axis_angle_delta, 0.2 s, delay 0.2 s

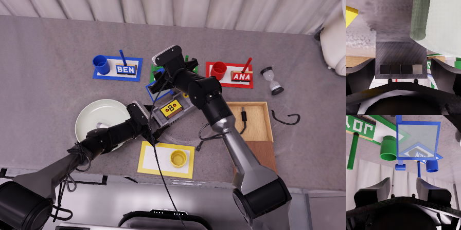R 527 21 162, 61 50 -62, -64 77 -1, 49. L 412 34 36, 54 -67 -51, 78 63 1, 85. Camera 152 -26 762, 35 1 -94, 5 -100 1

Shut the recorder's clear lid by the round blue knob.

right position: 1.9 0.8 -2.6; rotation: -0.36 0.74 -0.57 1.7
left position: -0.2 -0.2 -0.4; rotation: -0.65 0.42 -0.63 0.8; gripper: 8.6
